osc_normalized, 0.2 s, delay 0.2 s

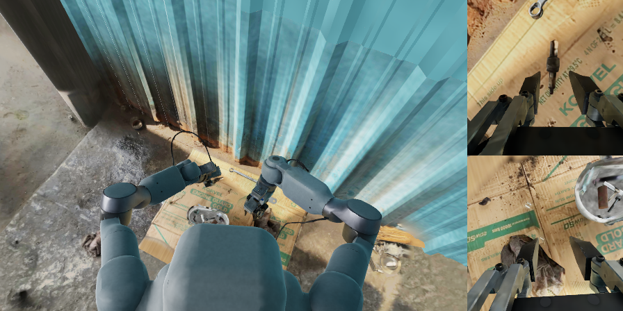R 382 -64 161, -34 24 -91, 57 82 0, 39. L 586 114 65, 32 -28 -91, -89 -41 -19, 35. Camera -16 -6 1479, 46 2 -89, 7 -100 1

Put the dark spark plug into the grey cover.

[0.000, 0.000, 0.000, 0.000, 0.000, 0.000, 0.22, 0.037, -0.024, -0.095, 0.002, -0.003, -0.034, 0.28]
